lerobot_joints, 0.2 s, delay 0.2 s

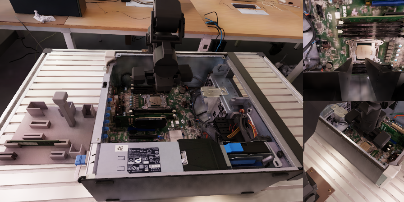R joints -5 103 78 -65 -4 -2, 325 -17 61, 0 7 -100, -5 -100 -7, 25. Camera 739 -124 470, -66 12 -74, 11 99 6
{"j1.pos": -5.2, "j2.pos": 103.3, "j3.pos": 78.2, "j4.pos": -65.3, "j5.pos": -4.0, "j6.pos": -2.4, "grip.pos": 29}

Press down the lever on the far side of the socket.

{"j1.pos": -8.0, "j2.pos": 112.9, "j3.pos": 89.5, "j4.pos": -67.3, "j5.pos": -3.9, "j6.pos": -5.5, "grip.pos": 30}
